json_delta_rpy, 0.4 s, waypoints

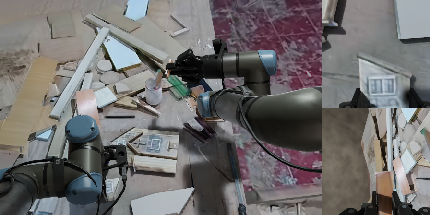R 679 -34 241, 25 92 -31, -8 -30 -95, 21. L 348 173 59, -1 -5 -100, -99 -16 2, 63. Camera -113 3 990, 64 -1 -77, -1 -100 0

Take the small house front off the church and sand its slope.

{"right": {"position": {"x": -41.7, "y": 11.4, "z": -61.8}, "rotation": {"roll": -18.6, "pitch": 8.6, "yaw": -6.5}, "grip": 0.00}, "left": {"position": {"x": -2.3, "y": 0.4, "z": -1.1}, "grip": 0.27}}
